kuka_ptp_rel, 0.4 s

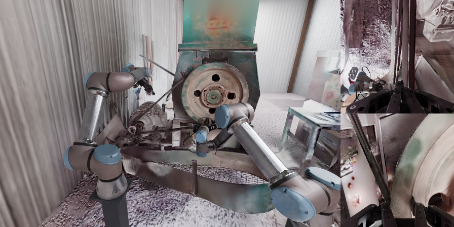R joints 124 -27 82 -230 -134 101, 690 -37 633, 98 -17 -6, 4 -14 99, 43. L joints 93 -53 50 -89 -132 93, 753 437 848, 6 -68 -74, 100 1 7, 0. Camera -612 29 1160, 93 18 -33, 19 -98 0

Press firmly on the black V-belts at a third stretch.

R: PTP_REL {A1 1.44, A2 0.22, A3 -2.98, A4 3.06, A5 -0.07, A6 7.13}
R: GRIP(3.6)
L: GRIP(0.3)
